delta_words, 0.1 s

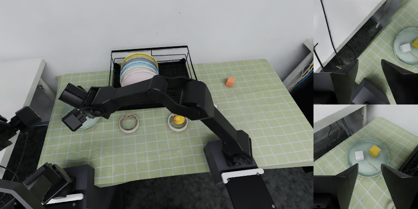R -289 577 353, -55 72 42, 63 2 77, 45. L -462 522 212, -26 94 22, 67 1 75, 44. Camera 711, -1 84 54, 100 1 0

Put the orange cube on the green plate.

R right 61 up 14 away 8 tipnear 1 cw 7 tipright 1 open 1 L right 0 tipaway 0 open 1
